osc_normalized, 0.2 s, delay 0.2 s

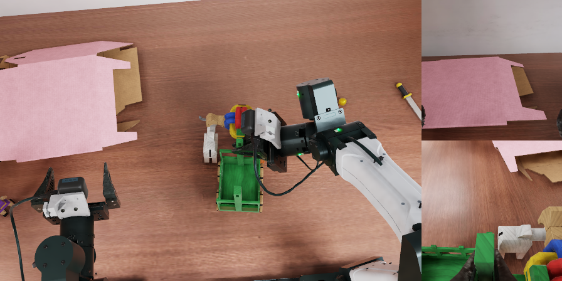R 278 -41 165, 9 86 -50, 99 -13 -4, 8. L 243 265 191, 99 6 -11, 5 -100 -7, 96. Camera 38 20 909, 33 -1 -94, -7 -100 -1

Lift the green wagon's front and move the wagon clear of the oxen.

[0.004, -0.001, -0.006, 0.000, 0.007, 0.002, 1.00, 0.000, 0.000, 0.000, 0.000, 0.000, 0.000, -0.99]
